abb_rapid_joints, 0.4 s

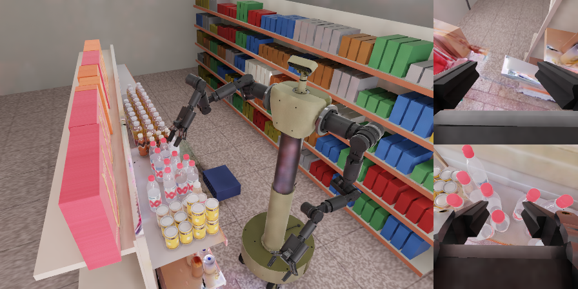R joints -23 73 72 -91 27 113 18, 690 -309 277, 62 2 -79, 4 -100 0, 50. L joints -79 -91 105 -100 18 44 -22, 591 398 -146, 74 -2 -68, 1 -100 4, 78. Torso joints 433. Base. Camera 1262 793 1096, -51 -65 -56, -78 62 0
T_ROB_R: MoveAbsJ [-23.0,72.7,71.7,-91.5,27.0,113.2,18.3], vmax, fine, tool0;
T_ROB_R: g_MoveTo 49.9;
T_ROB_L: MoveAbsJ [-79.0,-90.7,105.1,-100.2,17.8,44.1,-22.3], vmax, fine, tool0;
T_ROB_L: g_MoveTo 77.6;
Set_torso [433.0];
Set_base [0.0,0.0,0.0];

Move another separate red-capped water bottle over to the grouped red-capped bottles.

T_ROB_R: MoveAbsJ [-26.7,68.8,73.6,-93.6,28.8,108.0,16.1], vmax, fine, tool0;
T_ROB_R: g_MoveTo 51.8;
Set_base [0.0,0.0,0.2];
